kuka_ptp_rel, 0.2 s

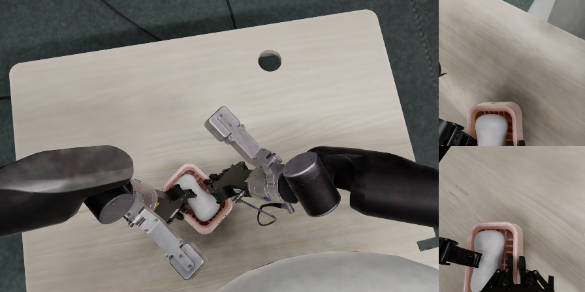R joints 42 38 -86 -98 84 26 -22, 340 25 79, 27 56 -79, 61 -73 -31, 8. L joints -90 32 140 -99 -10 0 -22, 293 92 81, -7 -38 -92, -60 75 -27, 8. Camera 147 42 1092, 25 -4 -97, -15 -99 0

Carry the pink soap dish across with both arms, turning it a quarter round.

R: PTP_REL {A1 -2.01, A2 -2.81, A3 1.17, A4 0.06, A5 1.78, A6 -2.47, A7 -5.97}
R: GRIP(0.0)
L: PTP_REL {A1 2.18, A2 3.65, A3 -4.02, A4 2.78, A5 6.72, A6 -5.94, A7 -4.80}
L: GRIP(0.0)
